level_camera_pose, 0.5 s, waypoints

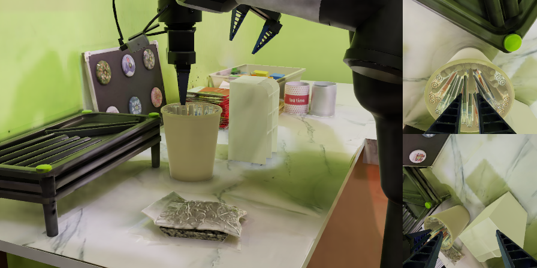R 103 120 1217, -46 87 -15, 80 48 35, 70. L -40 215 1007, -4 100 -1, -11 1 99, 21. Camera 383, 0 28 96, 100 -1 0
R526530554454587485580548535070 L490554502496600499489501599021

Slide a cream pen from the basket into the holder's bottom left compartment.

R526530554454587485580548535066 L491559503496600499494501600021
